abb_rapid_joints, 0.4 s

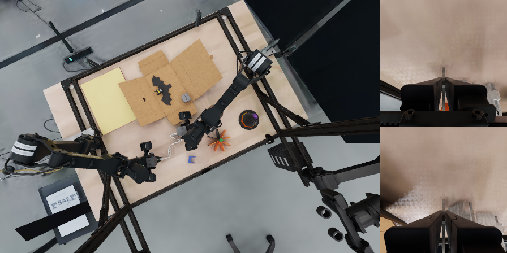R joints 24 124 80 -12 22 30, -141 38 31, 14 62 -77, -97 23 0, 3. L joints -46 91 34 3 -19 -24, -215 185 31, -19 -61 -77, 96 -28 -1, 3. Camera -201 4 871, 8 -3 -100, -43 -90 -1
T_ROB_R: MoveAbsJ [23.7,124.1,79.9,-11.5,22.4,29.9], vmax, fine, tool0;
T_ROB_R: g_MoveTo 3.3;
T_ROB_L: MoveAbsJ [-46.3,91.1,33.8,3.3,-18.8,-23.7], vmax, fine, tool0;
T_ROB_L: g_MoveTo 3.2;

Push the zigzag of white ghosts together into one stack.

T_ROB_R: MoveAbsJ [22.7,126.6,84.3,-12.6,21.1,27.8], vmax, fine, tool0;
T_ROB_R: g_MoveTo 0.0;
T_ROB_L: MoveAbsJ [-43.2,94.2,37.3,3.3,-18.8,-23.5], vmax, fine, tool0;
T_ROB_L: g_MoveTo 0.0;
